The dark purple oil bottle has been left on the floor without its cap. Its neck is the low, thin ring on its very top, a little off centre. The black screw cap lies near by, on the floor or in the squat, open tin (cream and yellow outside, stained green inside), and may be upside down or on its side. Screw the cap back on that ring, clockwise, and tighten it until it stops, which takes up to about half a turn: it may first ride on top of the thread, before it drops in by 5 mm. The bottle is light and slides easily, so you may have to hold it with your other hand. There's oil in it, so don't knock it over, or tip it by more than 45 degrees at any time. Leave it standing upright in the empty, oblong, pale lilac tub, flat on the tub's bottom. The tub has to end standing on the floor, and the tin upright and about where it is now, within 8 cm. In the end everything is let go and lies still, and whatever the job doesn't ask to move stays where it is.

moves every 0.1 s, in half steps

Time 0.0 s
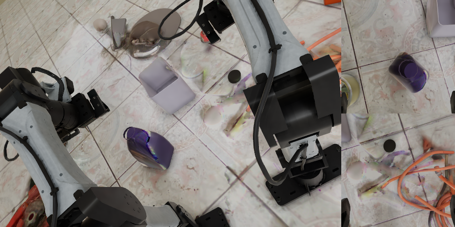C546 R484604379484589543595501532098 L385601345483587546594500535098

R486502527510490507500
R473504551522478514500
R463526567527468519493
R464538571530464520493
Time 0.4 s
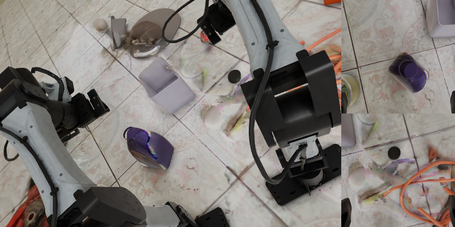C546 R482609384476586544592505540094 L385601345483587546594500535098

R467526560529468518500
R473526551530468516494
R474532548532468517494
R481550542528468515500
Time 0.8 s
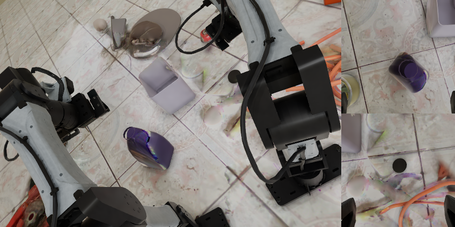C546 R479620390464581546585508551087 L385601345483587546594500535098

R482556540527470512494
R483554543526472511494
R483556543526474510500
R486532535521480507500
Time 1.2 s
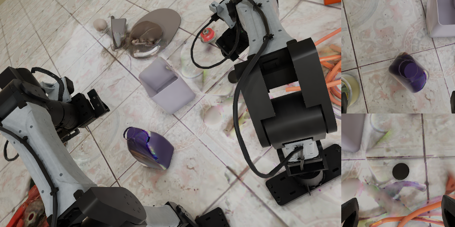C546 R478632394456577547579508560082 L385601345483587546594500535098

R487540534519480506493
R484544535522478505493
R485568533519476506500
R486552527515480505500
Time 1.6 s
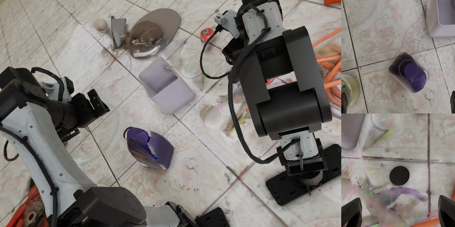C546 R477643397451574547574507567075 L385601345483587546594500535098

R488548521515482505500
R486548516518482504500
R487566509515480505500
R489560506511482505500
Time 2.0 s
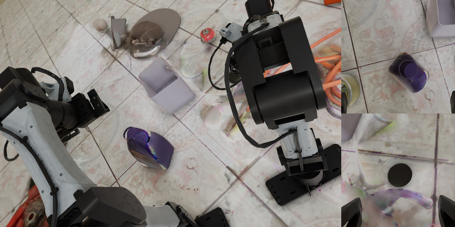C546 R475654398448572545569505572075 L385601345483587546594500535098

R490548508509486504500
R490536508510488502500
R489536506506490501500
R489536500504490502500
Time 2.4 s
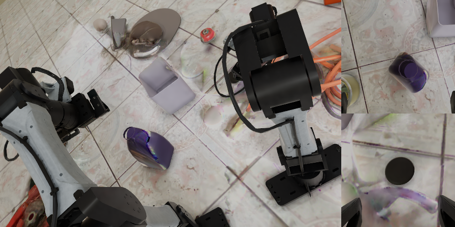C546 R475661398446572544567504574075 L385601345483587546594500535098

R489522500504492502500
R490512508504492500500
R485504513506492501500
R484504517506492501500
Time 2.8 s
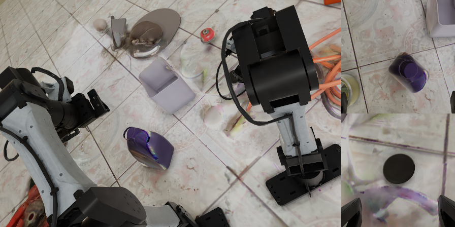C546 R475664399446572544566503575075 L385601345483587546594500535098

R482500520507492499500
R484496521507494499500
R483496523507494499500
R483496523507494499500
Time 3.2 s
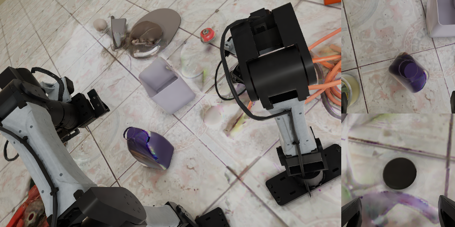C546 R473665400446572544564502577075 L385601345483587546594500535098

R487496520505494498500
R489496515505496498500
R492492512
R493494510
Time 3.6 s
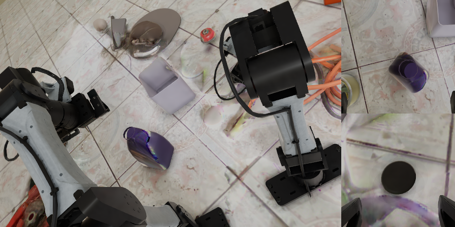C546 R473665402446572544564501577075 L385601345483587546594500535098

R493494510
R494494508
R494494508
R497496507
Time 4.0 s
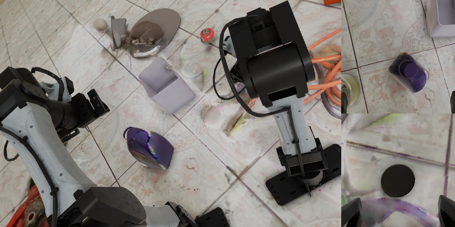C546 R472664402446571545563500578075 L385601345483587546594500535098

R498498504
hold
hold
hold
R496504509504502502500
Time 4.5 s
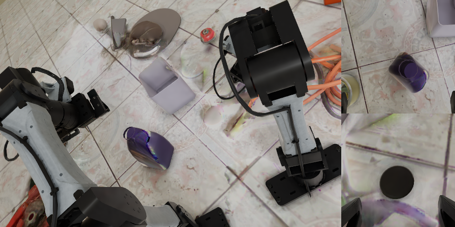C546 R472664403445571545563499578075 L385601345483587546594500535098

R493510521506504501500
R481530527504504502500
R471548526
R466554522497504501500
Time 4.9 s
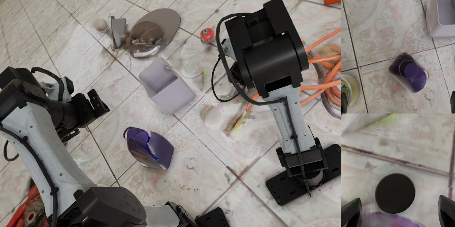C546 R468670406445571545562498579075 L385601345483587546594500535098

R467550520497504503500
R480532515497504501500 L499498502
R490518513 L501498503
R497502512 L503496512508502497500
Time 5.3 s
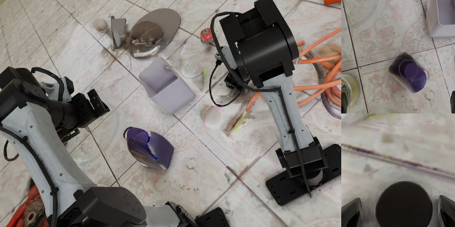C546 R464676407445572543561499579075 L385601345483587546594500535098

R500498509 L507492523515502496500
R500498504 L517490536524504491500
L528488545531508490500
R502502501497504503460 L536484547537510486495
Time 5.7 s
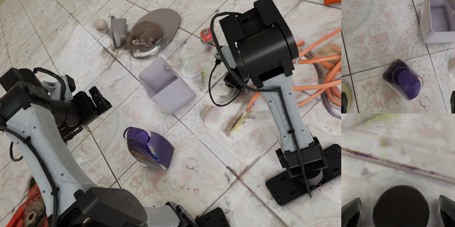C546 R464676408445571544561498579066 L386602349487584553594494534097

R502502501497504503460 L541480549540512485495
R503502499495504502464 L542478548540512483494
R502504496495502502472 L544478548540514483500
R502496486490502502472 L546478545539514482495
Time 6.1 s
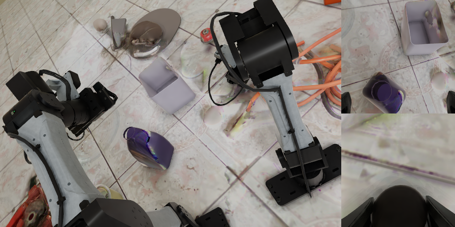C546 R464676408445571544562500578049 L392602354496576565594482527090

R503488475484502502472 L548476544539516482500
R492464470480502506490 L550472540539518482500
R483442464475502513490 L552472536539518482500
R466438463468502518490 L551470532539520482495
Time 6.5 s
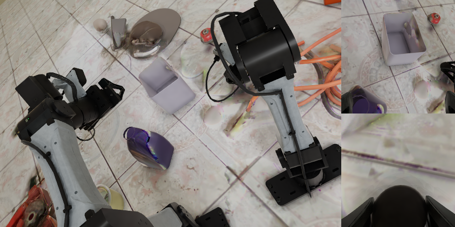C546 R463672406445573540564507576049 L398602358507565575594470518087

R453446457461502524490 L555468529539520482495
R446468445449502525490 L552466526539522482494
R446482434441502524490 L551464523539522482500
R447482432439504523490 L539462515540518483500
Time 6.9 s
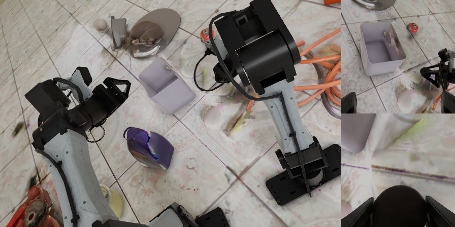C546 R456665403438574527564527572049 L404602361518553583592460505080

R449482433437504522490 L528462510540516483500
R451482430436506521490 L523460504541516486495
R452480430434506521490 L520460500543514487495
R452472430435506519490 L521462492542516488495
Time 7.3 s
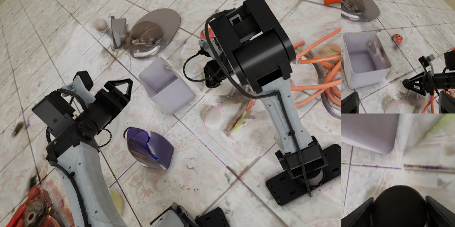C546 R448662396432573510562550560049 L407601361526538589588453494075

R454466431435508519490 L525464487542518488500
R453450435436510520490 L526464481542520490500
R452436437437512522490 L528468477541524492500
R463446450450510519490 L523470482532520497500
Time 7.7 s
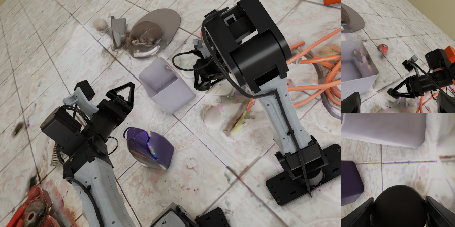C546 R441655390427568496560568542049 L410601358533522592584449482073

R466436454454508519490 L525472478529520498500
R466426454459508519490 L529476476529520500500
R463414455462508520490 L528486471526520501500
R461404450461508520490 L527496468525520503500
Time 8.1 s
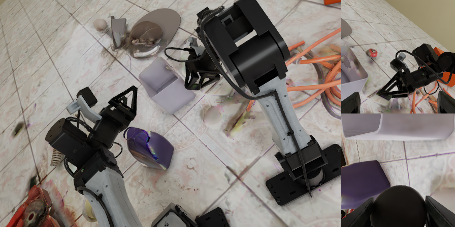C546 R436648387422562488557578526049 L413601355540511591581449471073

R464394449460508521490 L526502468523518502500
R467394452462506520490 L523506469521516503500
R471396447462506520490 L517504477516512503500
R472398441459504519490 L513502486514508504500
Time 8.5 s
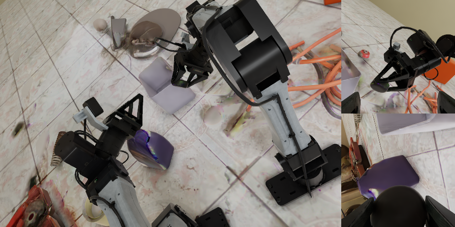C546 R430635382417553483552585510049 L415605352545505589579451463073

R476400441460504517490 L508504493511504505500
R476396441459502519490 L506496501509502504500
R480394438457502518490 L507486508508502506500
R483402440460502517490 L508480512508502506500
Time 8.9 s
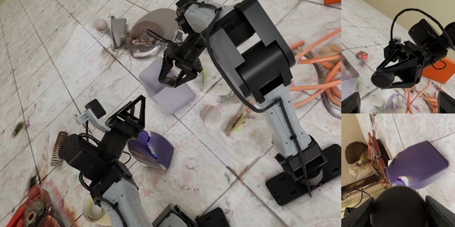C546 R426623377414545476547588494049 L416606352546503589578452461073

R487408441465500515490 L508478512508502506500
R489418447470498513490 L503478512506500505500
R493426453475496511490 L501476512506498505500
R495434458478496510490 L502472510508498506500
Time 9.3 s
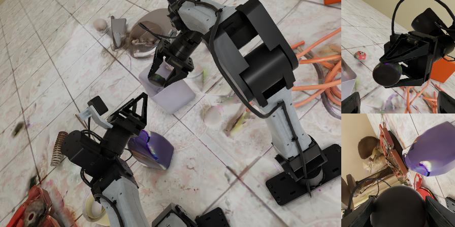C546 R424615372412538471544588483049 L417606354547503588578452460073

R498442460482498510490 L503470508508500506500
R500452465485498509490 L502472505508500506500
R501456468490496508490 L502474505508500506500
R501458470494496508490 L503476503508500506500
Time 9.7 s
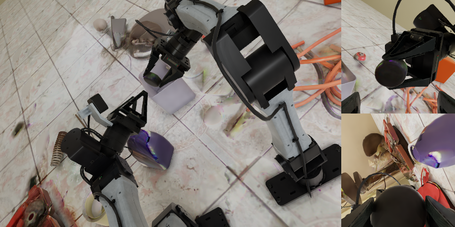C546 R423611370412535470543587477049 L417605354547503588578453459073

R500458471496496509490 L503476503506500505500
R500458471499496508490 L503476503506500505500
R500454471499494508490 L502476505506502505500
R500458476500496509490 L503478503506502505500
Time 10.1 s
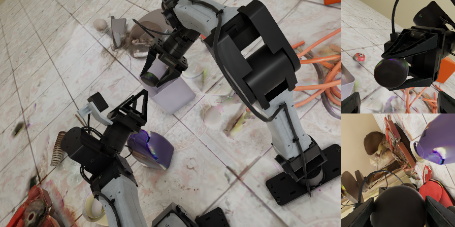C546 R422608369412534469542587477049 L418605355548503588578453459073

R504464477500496509490 L501480503507500503500
R505474478499496508490 L502478501506500505500
R505476480499496508490 L502478501506500505500
R505476480499496506490 L502480501506500505500
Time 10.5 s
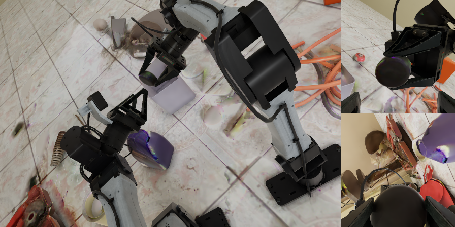C546 R422607368411534468542588476049 L418604355548502588578454459073

R505478480499496506490 L502484501506500505500
R504480482499496506490 L500490500
R504484486502498505490 L500494500
R501492492 L500494500
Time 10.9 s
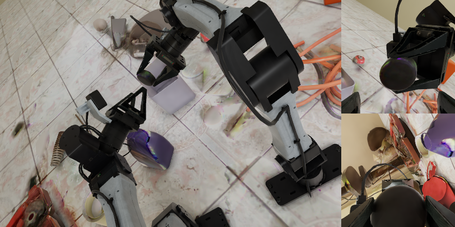C546 R423604366411531467540589476049 L418603355548501588579455458073

hold
R500506500
R499508502
R499508502
R499508502
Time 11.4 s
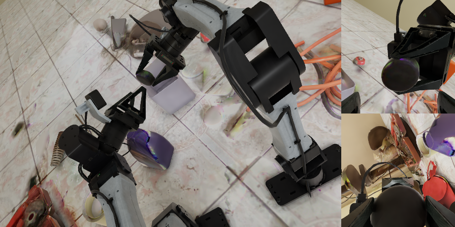C546 R423603365411531467539589477049 L418602355548501588579456458073

R499508502
R498506504
R498502504
R499502502
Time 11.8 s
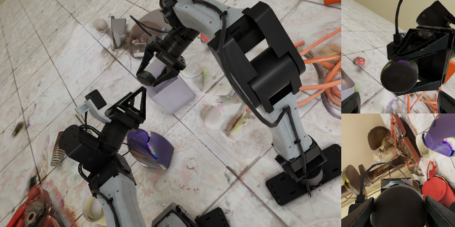C546 R423604365411531467539589477049 L418602355548501588579456457073

hold
L497498512501494498500
L494496524503490499500
L509496539503492499500
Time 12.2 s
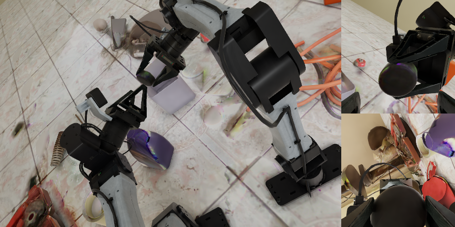C546 R422604366411531467539589477049 L419602357547500588580457458073

L519500550501496498500
L523502546497500497500
L519502537497500497500
L508500521
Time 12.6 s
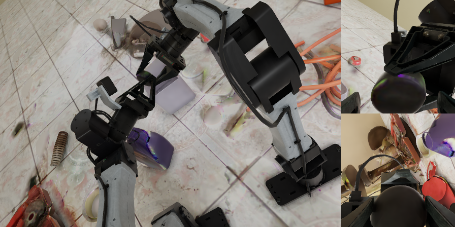C546 R422604366411531467539589477049 L424604364549503587578455457073

L502492510
L498492504
L497494503
L497496501
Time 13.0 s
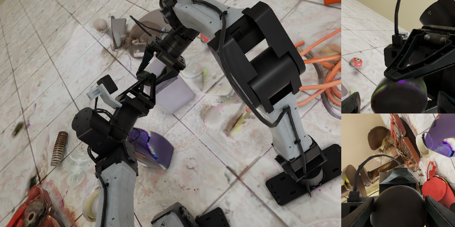C546 R422604366411531467539589477049 L424603365548502588579456458073

L499496502
hold
hold
hold
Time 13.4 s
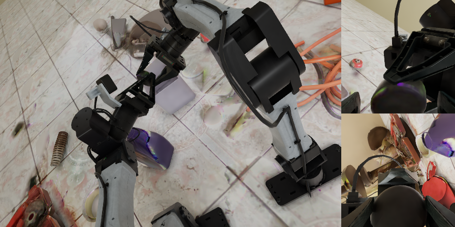C546 R422604366411531467539589477049 L424603365548502588579456458073

hold
L500502500498502499460
L500500500500502500460
L501500498500502500466
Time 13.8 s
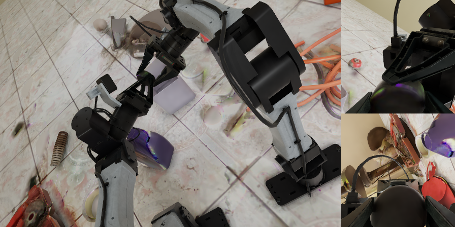C546 R422604366411531467540589477049 L424603365548502587578455457048

L500502500500500500473
L500502500500500500473
L500502500500500500473
R500500500500498500536
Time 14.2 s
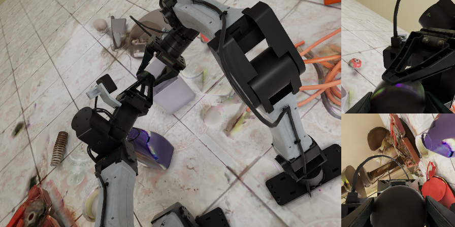C546 R422604366411531467540589477052 L424603365548502587578455457048

R500500500500498500536
R500500500500500500528
hold
R498498504
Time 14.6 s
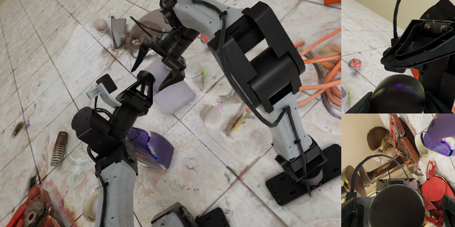C546 R423604365411532467540589477083 L424603365548501587578455457048

R498498504
hold
R503500497500498500500 L502504496498502499490
R508502493498496499500 L504506495496504498490
R525500494496496498500 L500510485495504498490
R541496497496496498500 L494514475491504496490
R547488523507500503500 L475516473485492489490
